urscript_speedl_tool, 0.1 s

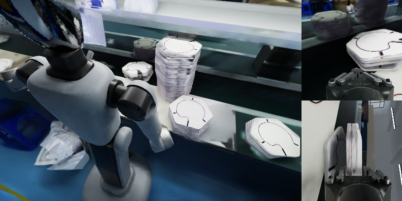R -101 754 961, -18 19 96, -1 -98 20, 45. L -319 737 1024, 65 56 51, 62 0 -79, 0. Camera 833, 0 75 66, 100 0 0

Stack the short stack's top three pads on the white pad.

speedl(in_tool([0.005, -0.035, 0.018, 0.41, 0.02, 0.00]), a=5) # right
rq_move(121) # right
speedl(in_tool([0.000, 0.000, 0.000, 0.00, 0.00, 0.00]), a=5) # left
rq_move(255) # left
